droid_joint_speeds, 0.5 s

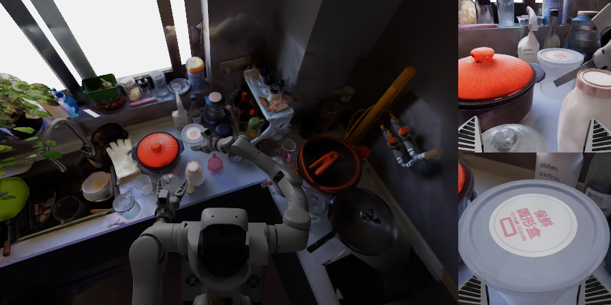R joints -1 -19 -59 -91 61 -55 -15, 621 155 74, 49 53 -69, 73 -68 0, 104. L joints 128 -3 -8 -162 -6 18 -6, 337 259 155, 92 -1 -39, 0 -100 1, 119. Camera -156 4 1301, 50 -2 -86, 0 -100 2

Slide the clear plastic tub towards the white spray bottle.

[0.05, 0.18, 0.00, 0.29, -0.07, 0.07, 0.02, 0.13, 0.00, 0.00, 0.00, 0.00, 0.00, 0.00, 0.00, 0.01]
